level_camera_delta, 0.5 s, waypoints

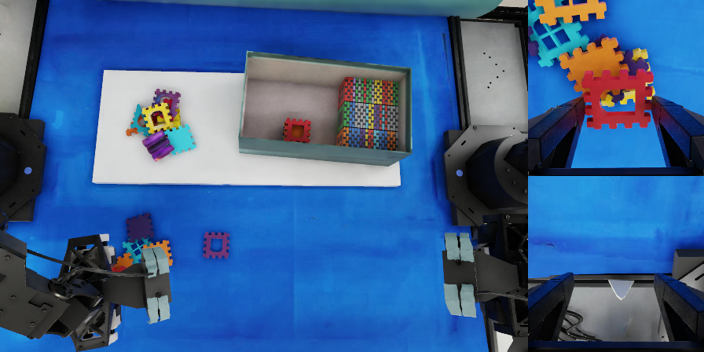R 354 530 -35, 2 100 0, 2 0 100, 58. L -216 606 -60, -2 100 3, 16 3 -99, 46. Camera 655, 6 98 20, 100 -6 0

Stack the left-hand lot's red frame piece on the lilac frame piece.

R501499500499500500499 L506490496499501498493
